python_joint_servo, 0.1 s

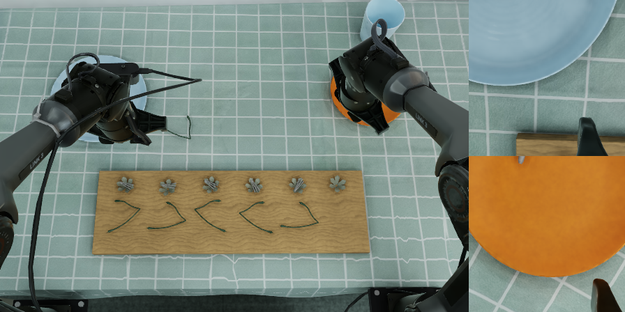R joints 19 108 -69 -17 54 84, 358 -237 74, 13 -23 -96, -88 -47 -1, 17. L joints -24 102 -63 3 51 -28, 313 164 82, 12 0 -99, -2 -100 0, 23. Camera -2 10 847, 34 -3 -94, -3 -100 2
right.servo_j([0.330, 1.890, -1.200, -0.292, 0.937, 1.474])
right.gripper.move(0.017)
left.servo_j([-0.413, 1.785, -1.103, 0.055, 0.884, -0.482])
left.gripper.move(0.023)

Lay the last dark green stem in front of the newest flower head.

right.servo_j([0.246, 2.078, -1.488, -0.341, 1.030, 1.473])
right.gripper.move(0.018)
left.servo_j([-0.560, 1.967, -1.353, 0.068, 0.941, -0.604])
left.gripper.move(0.022)
